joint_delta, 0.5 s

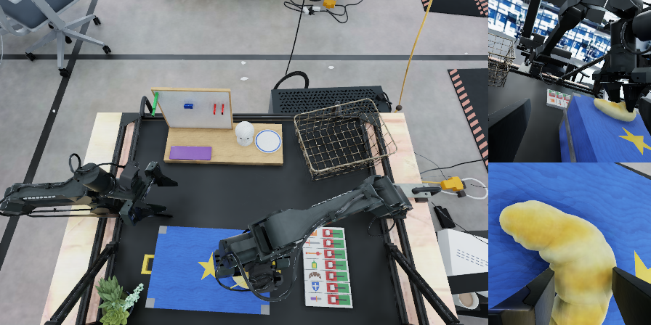R joints 21 127 121 -61 -10 -79, -207 18 144, -30 30 -91, -14 93 35, 39. L joints 4 1 2 4 13 -21, -23 221 204, -16 -98 8, -92 18 35, 80. Camera -248 13 910, 42 0 -91, 0 -100 0

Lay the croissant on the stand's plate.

R500518595423500500495
